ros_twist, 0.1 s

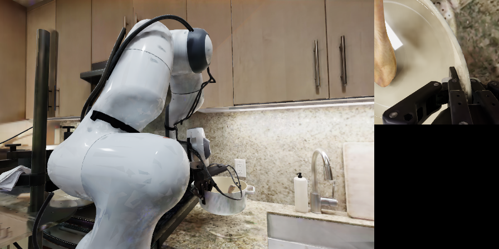R 490 335 129, 17 1 -99, -98 6 -17, 7. Camera -81 -308 460, 60 80 3, 80 -60 -2

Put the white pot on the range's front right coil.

twist: {linear: {x: -0.047, y: -0.004, z: 0.127}, angular: {x: 0.02, y: -0.04, z: 0.39}}
gripper: {position: 0.000}
